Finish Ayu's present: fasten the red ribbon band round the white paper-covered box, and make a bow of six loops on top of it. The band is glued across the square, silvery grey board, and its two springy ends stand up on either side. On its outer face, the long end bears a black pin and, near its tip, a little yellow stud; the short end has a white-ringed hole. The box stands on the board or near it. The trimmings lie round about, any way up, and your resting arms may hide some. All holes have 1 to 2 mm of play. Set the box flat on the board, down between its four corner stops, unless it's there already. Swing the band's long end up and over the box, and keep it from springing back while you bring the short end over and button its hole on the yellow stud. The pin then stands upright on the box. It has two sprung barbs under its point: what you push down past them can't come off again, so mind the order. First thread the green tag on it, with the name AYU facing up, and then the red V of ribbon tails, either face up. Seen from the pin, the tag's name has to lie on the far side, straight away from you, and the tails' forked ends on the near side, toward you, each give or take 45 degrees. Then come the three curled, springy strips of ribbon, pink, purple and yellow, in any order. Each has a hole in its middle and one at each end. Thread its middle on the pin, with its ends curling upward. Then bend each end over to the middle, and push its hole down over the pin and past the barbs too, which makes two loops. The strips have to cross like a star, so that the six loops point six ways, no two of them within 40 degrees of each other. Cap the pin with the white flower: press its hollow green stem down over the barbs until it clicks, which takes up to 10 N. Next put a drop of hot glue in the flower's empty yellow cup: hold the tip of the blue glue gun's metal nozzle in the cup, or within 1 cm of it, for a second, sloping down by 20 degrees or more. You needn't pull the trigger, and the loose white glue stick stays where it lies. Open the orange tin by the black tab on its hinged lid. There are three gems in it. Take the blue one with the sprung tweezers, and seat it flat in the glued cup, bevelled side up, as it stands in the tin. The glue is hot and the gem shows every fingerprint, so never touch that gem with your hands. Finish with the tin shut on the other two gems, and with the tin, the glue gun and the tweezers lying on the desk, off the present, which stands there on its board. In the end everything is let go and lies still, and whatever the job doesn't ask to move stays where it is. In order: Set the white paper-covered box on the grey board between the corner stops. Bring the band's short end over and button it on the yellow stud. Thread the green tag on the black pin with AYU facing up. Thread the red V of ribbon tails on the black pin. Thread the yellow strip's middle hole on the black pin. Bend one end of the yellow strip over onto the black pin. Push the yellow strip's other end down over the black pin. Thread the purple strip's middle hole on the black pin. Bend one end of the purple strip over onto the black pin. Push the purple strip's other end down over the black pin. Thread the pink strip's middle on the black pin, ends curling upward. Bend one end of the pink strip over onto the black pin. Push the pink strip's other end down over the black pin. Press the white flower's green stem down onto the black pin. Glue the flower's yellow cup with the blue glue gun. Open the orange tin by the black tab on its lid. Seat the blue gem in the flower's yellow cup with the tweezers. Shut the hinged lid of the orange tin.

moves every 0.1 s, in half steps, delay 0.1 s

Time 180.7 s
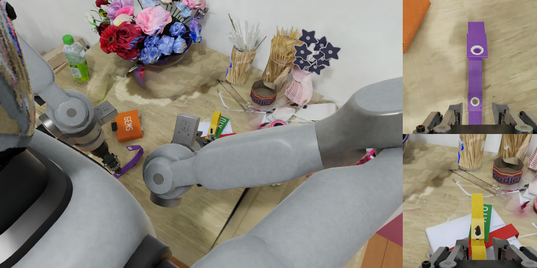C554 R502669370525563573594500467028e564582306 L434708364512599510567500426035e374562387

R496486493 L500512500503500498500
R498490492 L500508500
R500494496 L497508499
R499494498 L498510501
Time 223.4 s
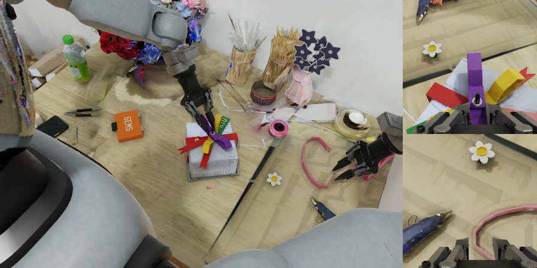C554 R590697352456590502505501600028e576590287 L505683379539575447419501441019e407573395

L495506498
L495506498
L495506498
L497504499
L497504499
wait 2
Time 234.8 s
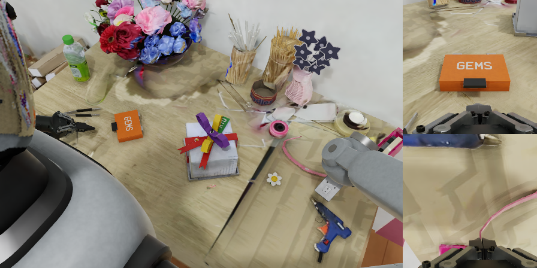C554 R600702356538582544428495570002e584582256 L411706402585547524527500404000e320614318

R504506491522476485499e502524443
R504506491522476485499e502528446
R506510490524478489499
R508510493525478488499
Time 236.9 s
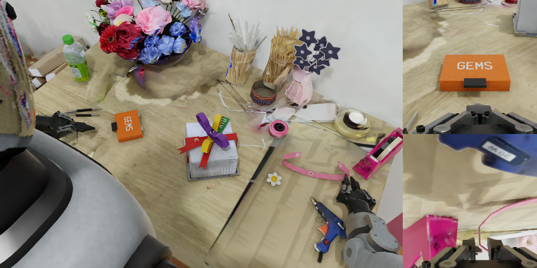C554 R604703354524544587405491531015e583596237 L411706402585547524527500404000e320614318

R494484478500500500508e490504450
R496482477500502500506
R497486486
R495482491500500500508
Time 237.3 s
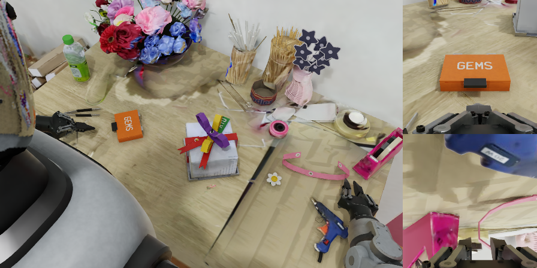C554 R602700349524544587405491531022e581595229 L411706402585547524527500404000e320614318

R496476493498502501508
R495472491499502503506
R493470492e487496461
R495470491499502503500e486498460
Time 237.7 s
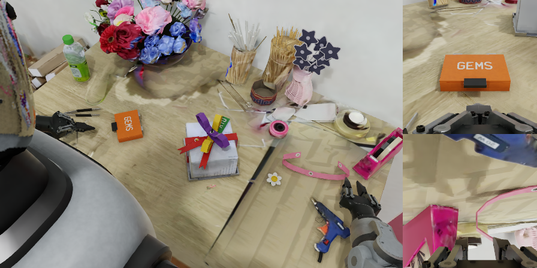C554 R602695348524545586405491531029e580593224 L411706402585547524527500404000e320614318

R495470491
R496480498
R498484504494512510500
R495484507487522521500
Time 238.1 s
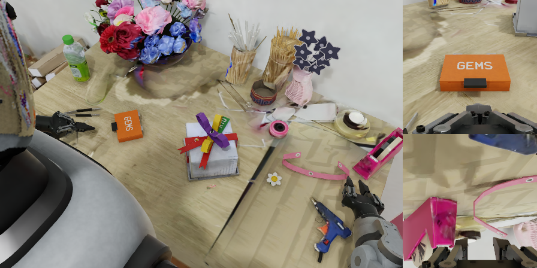C554 R601693345527549583408488537029e578592219 L411706402585547524527500404000e320614318

R486470520489524525500
R488470523489524525500
R485474522487524526500
R485472527489522525500
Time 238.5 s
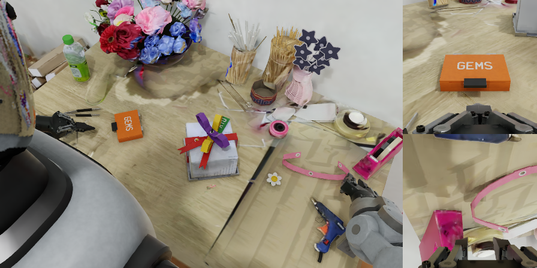C554 R600689347531563571421475556029e579591220 L411706402585547524527500404000e320614318

R483474526489522525500
R485478522488524523500
R483480523489522525500
R484482521487522526500
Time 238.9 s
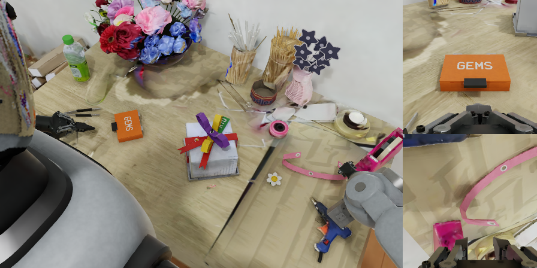C554 R596686350530574561436468570029e580590225 L411706402585547524527500404000e320614318

R492484518486522524500e510504538
R489486520489522525500e508508539
R487492517490524527500
R488494516487524526500
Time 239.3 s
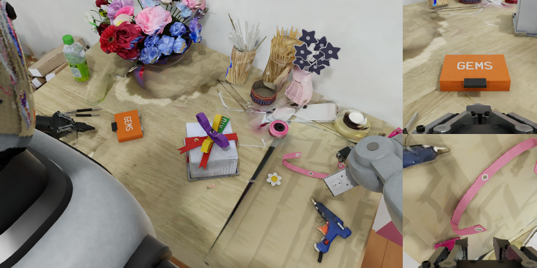C554 R592684352523585548456465583029e582590233 L411706402585547524527500404000e320614318

R491490517486524524500
R492488518489524525500
R494492517489524525500
R498496517487526526500
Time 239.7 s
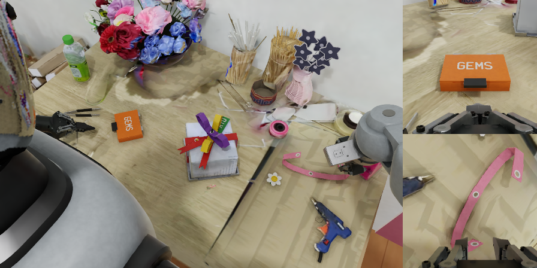C554 R588684354512593536478467592029e584589242 L411706402585547524527500404000e320614318

R499500519484526525500
R503504517485524522500
R506504510491514512500e500514532
R508506507492512509500e499516526
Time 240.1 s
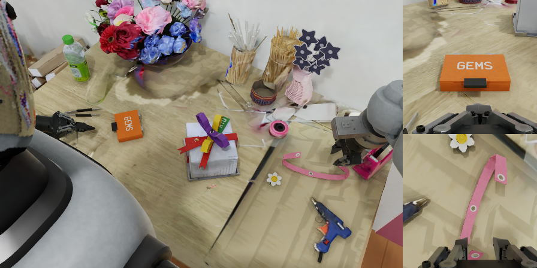C554 R587684357500597524500476597029e584589253 L411706402585547524527500404000e320614318

R502510508489514513500
R504510511489516513500
R506508510494512510500
R504508507493510508500
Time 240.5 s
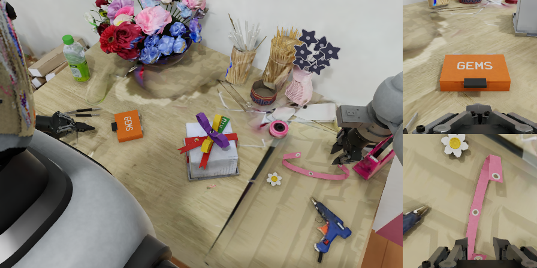C554 R587685358494598519510482598029e584591258 L411706402585547524527500404000e320614318

R503508505493510508500
R502508508493510508500
R505508504493510508500
R504508507493510508500
